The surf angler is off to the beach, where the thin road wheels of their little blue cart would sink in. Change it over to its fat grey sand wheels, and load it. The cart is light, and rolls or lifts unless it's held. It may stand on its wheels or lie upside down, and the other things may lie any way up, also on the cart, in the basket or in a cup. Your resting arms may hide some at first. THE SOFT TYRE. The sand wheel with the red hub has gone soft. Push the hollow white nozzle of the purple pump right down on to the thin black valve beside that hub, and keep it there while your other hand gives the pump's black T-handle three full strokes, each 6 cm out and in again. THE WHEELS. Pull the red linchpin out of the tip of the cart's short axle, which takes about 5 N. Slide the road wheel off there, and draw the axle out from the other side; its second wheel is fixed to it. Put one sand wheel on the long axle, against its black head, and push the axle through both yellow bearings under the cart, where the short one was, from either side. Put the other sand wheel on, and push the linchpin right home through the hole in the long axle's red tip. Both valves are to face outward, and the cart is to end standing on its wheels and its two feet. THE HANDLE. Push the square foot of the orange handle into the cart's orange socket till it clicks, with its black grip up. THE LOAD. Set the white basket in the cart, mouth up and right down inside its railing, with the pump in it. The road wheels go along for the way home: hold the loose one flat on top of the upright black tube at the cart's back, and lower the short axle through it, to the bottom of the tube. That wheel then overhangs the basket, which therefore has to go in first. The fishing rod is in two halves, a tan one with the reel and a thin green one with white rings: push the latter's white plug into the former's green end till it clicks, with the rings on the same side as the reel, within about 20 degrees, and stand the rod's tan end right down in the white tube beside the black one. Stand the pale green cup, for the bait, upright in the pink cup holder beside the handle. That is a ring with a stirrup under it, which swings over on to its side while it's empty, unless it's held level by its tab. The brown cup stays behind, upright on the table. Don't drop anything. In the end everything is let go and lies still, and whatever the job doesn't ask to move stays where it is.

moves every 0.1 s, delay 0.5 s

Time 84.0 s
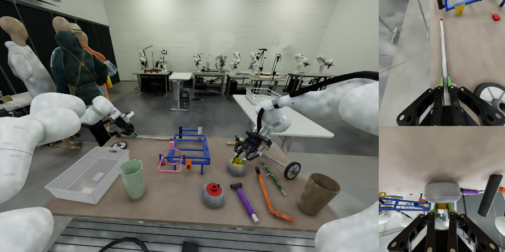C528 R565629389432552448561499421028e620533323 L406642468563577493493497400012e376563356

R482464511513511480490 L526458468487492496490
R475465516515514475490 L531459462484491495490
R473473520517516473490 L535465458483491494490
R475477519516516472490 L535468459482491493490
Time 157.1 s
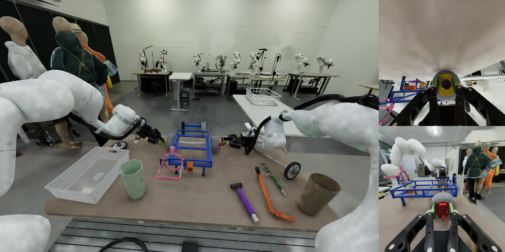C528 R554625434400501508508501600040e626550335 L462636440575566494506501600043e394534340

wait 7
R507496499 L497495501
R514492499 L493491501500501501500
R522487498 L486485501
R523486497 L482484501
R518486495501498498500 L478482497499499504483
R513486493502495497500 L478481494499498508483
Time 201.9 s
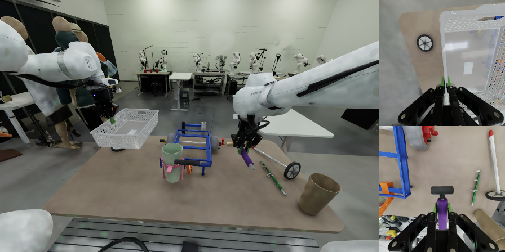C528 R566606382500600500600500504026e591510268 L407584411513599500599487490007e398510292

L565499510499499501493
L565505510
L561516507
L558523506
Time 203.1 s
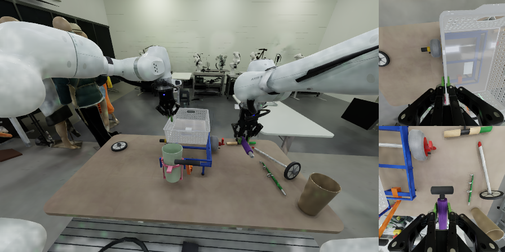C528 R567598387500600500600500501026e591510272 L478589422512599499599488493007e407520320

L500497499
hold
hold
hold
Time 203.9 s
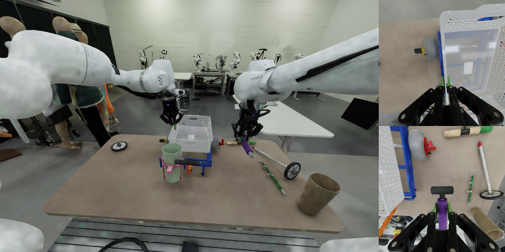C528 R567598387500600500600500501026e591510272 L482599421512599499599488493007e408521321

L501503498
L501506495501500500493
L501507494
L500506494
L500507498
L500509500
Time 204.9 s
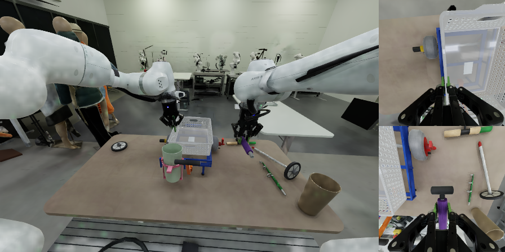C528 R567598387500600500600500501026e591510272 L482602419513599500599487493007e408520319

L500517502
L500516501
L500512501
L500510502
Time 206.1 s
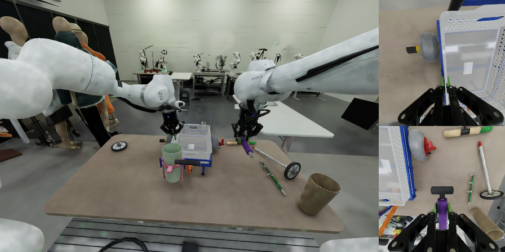C528 R567598387500600500600500501026e591510272 L482614419513599500599487493007e408521322

L500501500500500501524
L500500500500500501523
L499500499500500500514
hold
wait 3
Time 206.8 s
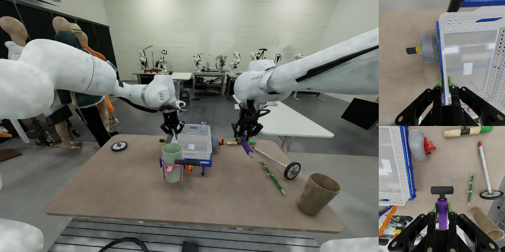C528 R567598387500600500600500501026e591510272 L482614419512599500599488493022e409522322

hold
hold
hold
hold
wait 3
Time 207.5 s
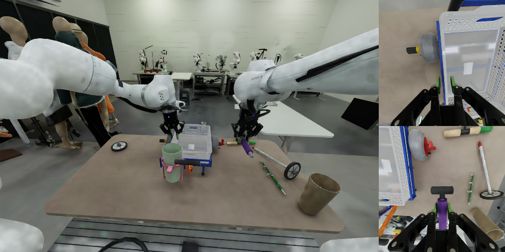C528 R567598387500600500600500501026e591510273 L482614419512599500599488493031e409521321

hold
R493503506 L498491501
R486506512 L497482503
R478506527 L496474502
R476503537500502500490 L497474500
R473486544 L494478499498502498519
R472473543499502500490 L490479500497504497519
R467466534498501500490 L474489503495509493516
R464471525497500499490 L462497503495513491506
R462489516 L448509505497515486500
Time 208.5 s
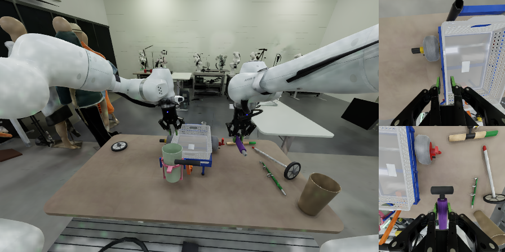C528 R560600394500600500600500501026e592511281 L481606420513599501599488493031e408520320

R461501511 L446514504500516484500
R460525506500502499490 L448517503504514482500
R459538504501503499490 L450518503506513482500
R463549505502503499490 L453518502509512481500
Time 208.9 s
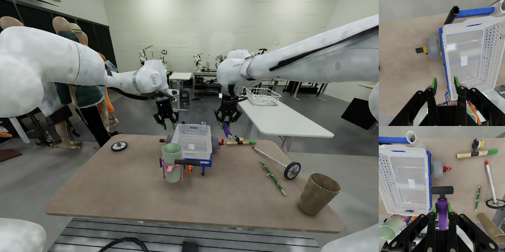C528 R547589410498600499600502499026e592516299 L473600420519598495597480483050e405519318

R467550505502503499490 L455517503511512481500
R475542506 L456517503514510481500
R480536507502502500490 L458517502515509481500
R487523506 L457518503518506481500
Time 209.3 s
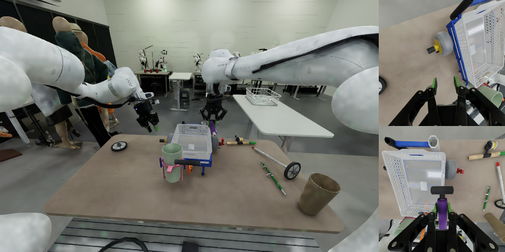C528 R530593413499600497600501497026e589522311 L450606423540591490583459462050e397517316

R490516505 L457518504519505481500
R495507503 L457517505522502483500
R498502502 L457517506524500484500
L454519506526496487500
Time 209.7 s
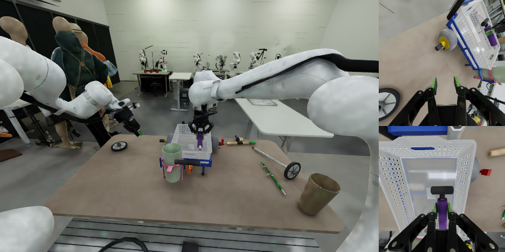C528 R517612415500600498600500494026e584527318 L430613424563578497561448441050e389517315

L452520507527493489500
L454519510525490494500
L459519511523488498500
L468517513517489502500
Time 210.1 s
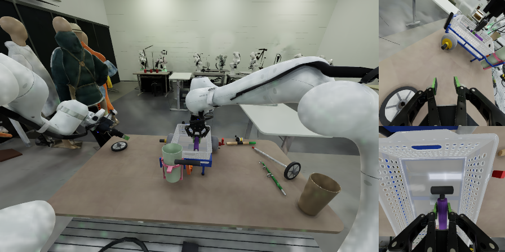C528 R514618416499600499600501493026e583530321 L411620426581557514545456422050e380519318

L474516513513491503500
L483511512508495503500e496507509
L489509510505496502500e498506509
L497504506
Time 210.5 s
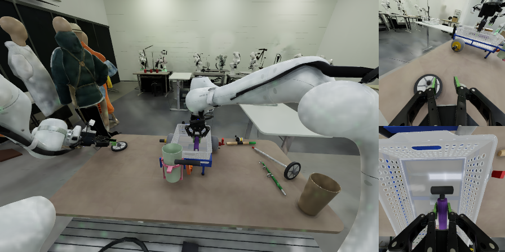C528 R514618416499600500600501493026e583530321 L390629429583536543551482416050e370523320

L500501503
hold
hold
R500505500
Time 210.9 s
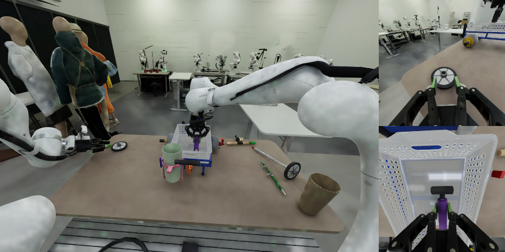C528 R514618416500600500600500493026e582530320 L379635433575531558561498421050e366526322

R500510500
R500514501
R500514502
R500512502500501499490
R500510501
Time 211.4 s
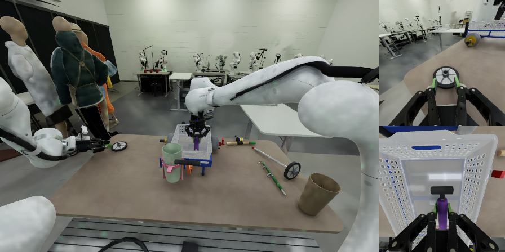C528 R514618416500600500600500493026e582530321 L379635434575531559562500422050e366526323

R499506500
R500502501
R500500501500500501522
R500500501500500501522
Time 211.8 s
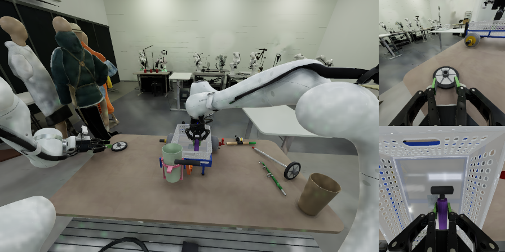C528 R514623416500600500600500493026e582530321 L379635434575530559562500422050e366527323

R500500500500500500522
R500500499500500500515
R500500499500500500506
hold
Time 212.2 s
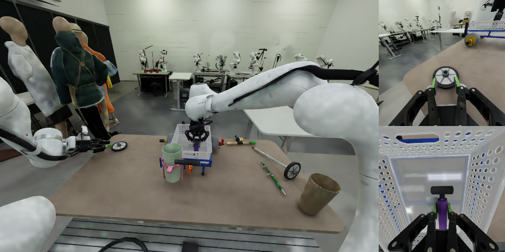C528 R514625416501600500600499492026e582531322 L379635434575530559562500422050e366527323

hold
hold
hold
hold
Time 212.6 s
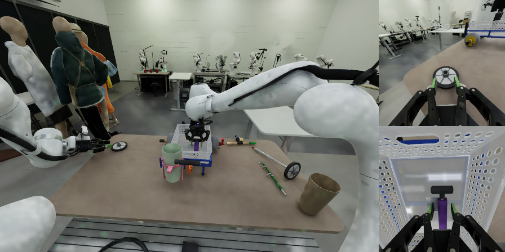C528 R514625416501600500600499492048e582531322 L379635434575530559562500422050e366527323

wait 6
R499493500
R498486500
R499477499
R500474499
R503472499499498500492
R506470499499497500492
R523466497500495500493
R539462494500493501500
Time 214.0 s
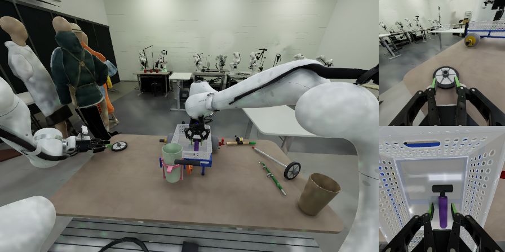C528 R514621417500600501600500492048e582530321 L379635434575530559562500422050e366527323

R555469490501493502500
R560478489501492502500
R563494488502491502500
R563500489502492503500
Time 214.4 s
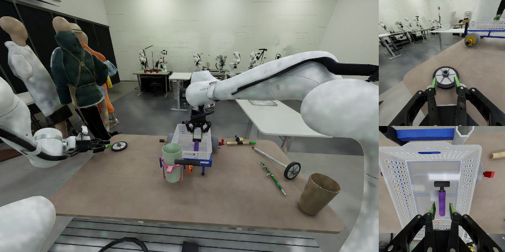C528 R516609416500600501600500495040e583527317 L379635434575530559562500422050e366527323

R564509488503493503500
R562513488503493502500
R560519489503493501500
R559522490504493501500
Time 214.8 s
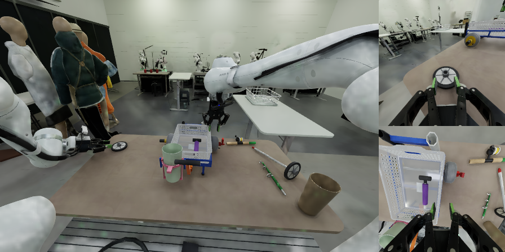C528 R539597413498600502600502507040e590518304 L379635434575530559562500422050e366527323

R558526491504494501500
R558528490505494501500
R557528491505494500500
R557528491505495500500
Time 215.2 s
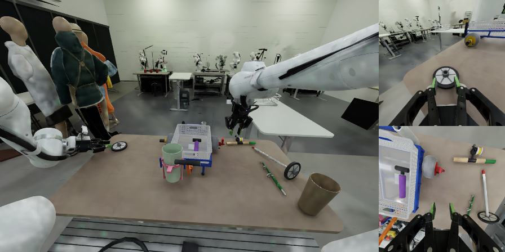C528 R566601408495600505598504517040e595513290 L379635434575530559562500422050e366527323

R554527492504496499500
R553526494504496499500
R545522497503497499500
R537519499
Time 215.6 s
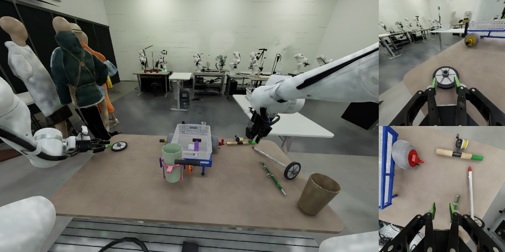C528 R592612405493599510596504526040e597511284 L379635434575530559562500422050e366527323

R523512500501499500500
R516508500
R506503501
R501501501
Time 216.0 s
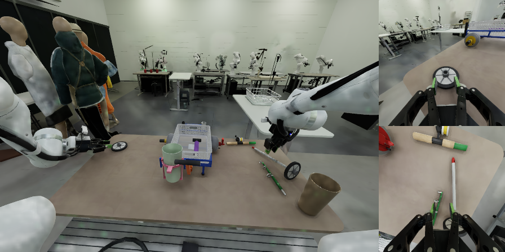C528 R616623401494599516595501532040e600511283 L379635434575530559562500422050e366527323

R499500502
hold
hold
hold
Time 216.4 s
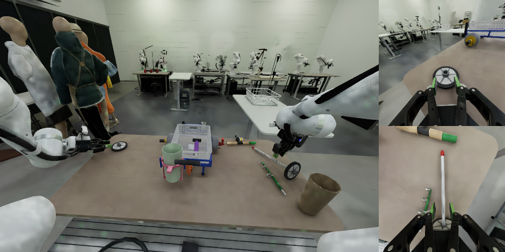C528 R625628400494598517595500532040e603512286 L379635434575530559562500422050e366527323

hold
hold
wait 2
R499507501 L505502504
R498514503 L510504508
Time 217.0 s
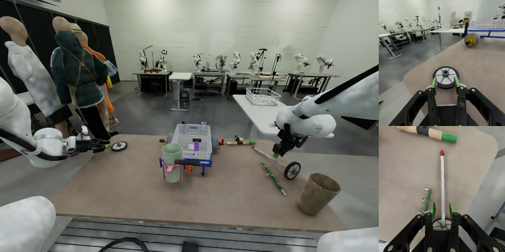C528 R625629401494598517594500533040e603512287 L379635434575530559562500422050e366527323

R499519504 L514506512
R500519504 L514506513
R500516503 L513505511
R499515503 L512505509
R499512502 L509504507
R499509501 L506503506
R499503500501499500460 L503501504501500500460
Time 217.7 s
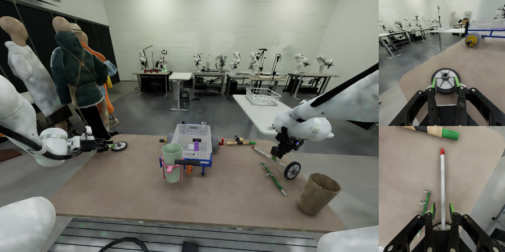C528 R625635402494598517594500533040e604513291 L383637437575531558562499421050e366528325

R499500500501499500460 L501500502501500500460
R500499500500500500462 L500500501500500500460
R500500499500500499472 L500499500500500500463
R500500499500500499481 L500500500500500500473
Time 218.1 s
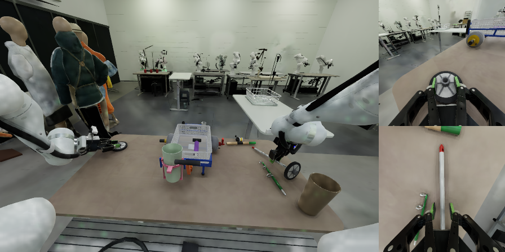C528 R625640403494598517594500533040e605514295 L388639440575531559562499421050e367529328

R500500499500500500487 L500500500500500500474
R500500499500500500487 L500500500500500500474
R500500499500500500487 L500500500500500500474
hold
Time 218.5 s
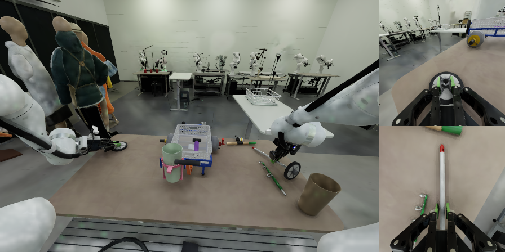C528 R625641403494598517594500534016e605514295 L388639441575530559561500421026e367530328

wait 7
R499492501 L499491500
R499485502 L499483501
R498476501500501501490 L500474500
R498474501500503501490 L502472499
R488470505501509504490 L516467501500502499490
R478467510502514506490 L528462504501505499490
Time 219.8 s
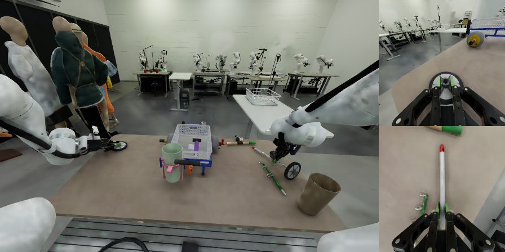C528 R625641403494598517594499534013e605514294 L388639441575530559562500421026e367529328

R463463516503516508490 L544461507501506500490
R457462519503519509490 L549462509500506500490
R453463521503520511490 L554463510500505500490
R453465521502519511490 L554464511501505500490
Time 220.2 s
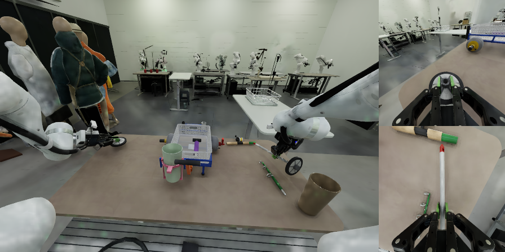C528 R624631404494598518596500529013e603513290 L389628442576530558561500421026e370525324

R453467521502519512490 L554467511501505500490
R451467522501519513490 L555469511500505500490
R451468522501519515490 L556471512500506500490
R452468522500519515490 L558473511500506500490
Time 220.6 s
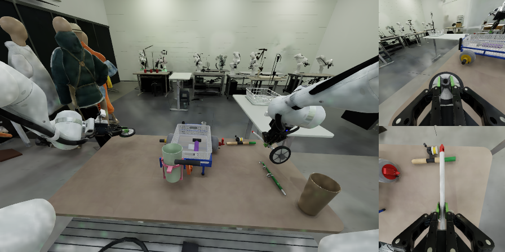C528 R608616410488596526599511504013e600511284 L408612445581529551553501415026e378521320

R453470523499519516490 L559479513499506500490
R451470523498519517490 L561484514499506501490
R452470523497519519490 L562493514499506501490
R452470523497519520490 L562499514499506500490
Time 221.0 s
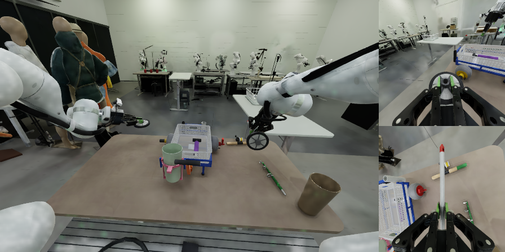C528 R588602419479592533592530475013e598511283 L432598449585528544546502411026e385519319

R452470524496518521490 L560509514498506500490
R452470523494517522490 L558514515498505500490
R452470523492516524490 L547513512499503500490
R453470523491516524490 L539511509500502500490
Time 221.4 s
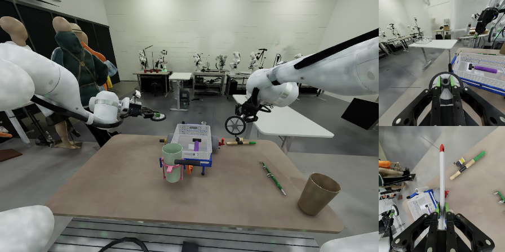C528 R567589428468586539571549450013e596512286 L459590454589529536537502407026e390522324

R452472522489515525490 L525505506
R452472522488515526490 L519503505
R452472522487513526490 L509501503
R452473522486512526490 L503500501
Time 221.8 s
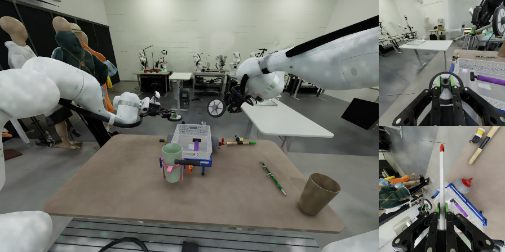C528 R547576437453577543536561430013e595513292 L484594459591530528529499404026e394530335

R450473522485510527490
R451474523485509526490
R453477523485506523490
R454479521486505520490
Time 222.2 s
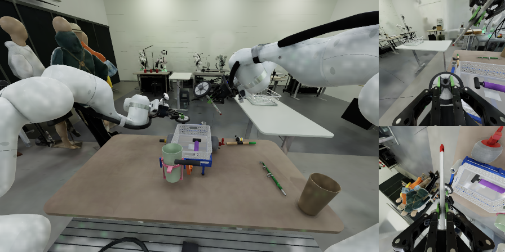C528 R527564445437564544495553416013e594517302 L494596461592530527528500404026e398535341

R462484518489503516490
R467486516492502512490
R477490512495502507490
R483493509497501504490
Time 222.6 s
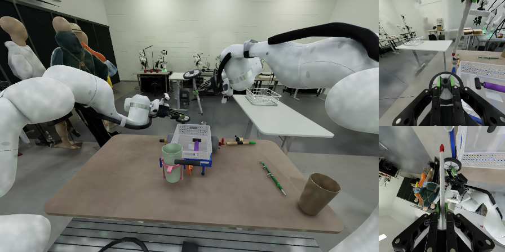C528 R507554454422547542466525409013e591523313 L494596461592530527528500404026e398535341

R492497504
R497498502
hold
hold
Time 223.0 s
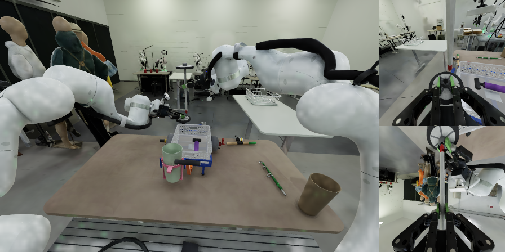C528 R492548460415536539459503409013e586531323 L494596461592530527528500404026e398535341

hold
hold
hold
hold
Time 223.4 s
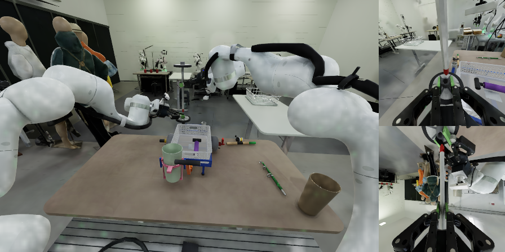C528 R489547462415535539458500409013e584534326 L494596461592530526528500404026e398535341

hold
R499507500 L499501501
R499515500 L499502502
R500519500 L500504502
R501516500 L501506501499499500490
R502511499 L502507500
R502511499 L501506500
